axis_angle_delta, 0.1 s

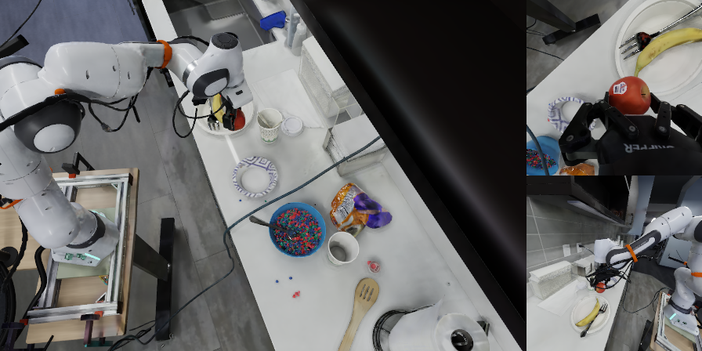R 496 336 101, -1 -2 -100, 34 94 -2, 77. Camera 553 -354 1067, 2 44 -90, 100 -7 -1

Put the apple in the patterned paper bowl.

position: -0.2 -4.6 0.3; rotation: 0.70 -0.71 0.08 1.2; gripper: 3.7
